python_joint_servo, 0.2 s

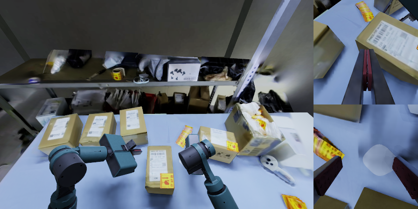R joints 122 -125 62 85 -31 -102 -64, 504 -152 38, 35 0 -94, -94 0 -35, 66. L joints -91 -119 143 -135 18 104 24, 469 82 151, 40 -59 -70, -82 -57 1, 0. Base. Camera 206 3 665, 74 0 -68, 1 -100 0
right.servo_j([2.128, -2.180, 1.080, 1.492, -0.538, -1.777, -1.112])
right.gripper.move(0.066)
left.servo_j([-1.589, -2.084, 2.497, -2.361, 0.308, 1.819, 0.411])
left.gripper.move(0.000)
base.move(0.000, 0.000, 0.000)

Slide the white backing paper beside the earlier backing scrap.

right.servo_j([2.144, -2.182, 1.087, 1.474, -0.533, -1.772, -1.108])
